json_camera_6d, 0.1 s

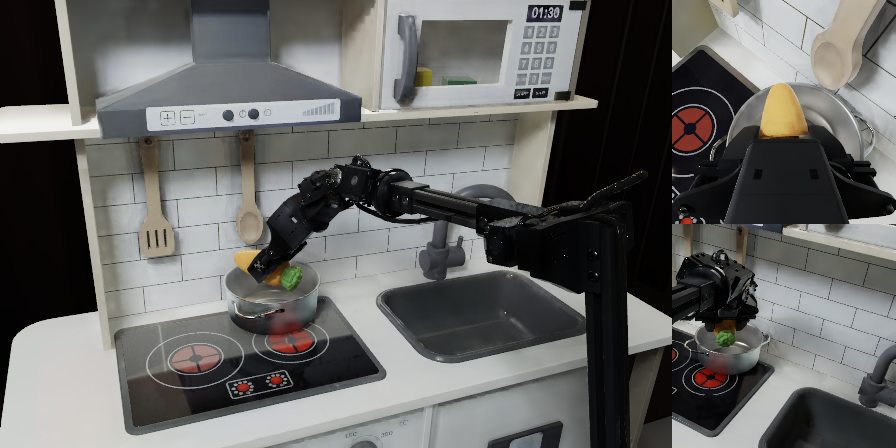R -80 48 741, -59 57 57, 46 -34 82, 35. Camera 410, 3 -92 -38
{"arm": {"position": [-0.080, 0.048, 0.741], "rotation": [-0.664, -0.745, 0.064, 0.461, -0.340, 0.820], "gripper": 0.035}}

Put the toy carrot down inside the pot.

{"arm": {"position": [-0.074, 0.056, 0.752], "rotation": [-0.652, -0.754, 0.085, 0.491, -0.335, 0.804], "gripper": 0.000}}
